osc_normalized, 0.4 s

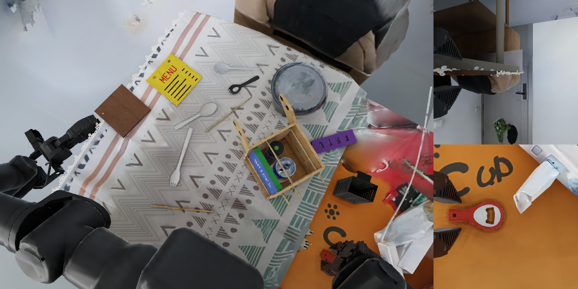R 228 -318 35, -1 -1 -100, -99 14 0, 37. L 235 507 5, 93 -36 0, 0 -1 100, 39. Camera 164 18 1035, 19 11 -98, 49 -87 0

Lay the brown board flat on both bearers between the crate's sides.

[0.000, 0.000, 0.000, 0.000, 0.000, 0.000, 0.31, 0.122, -0.047, 0.000, 0.000, 0.000, 0.000, 0.35]
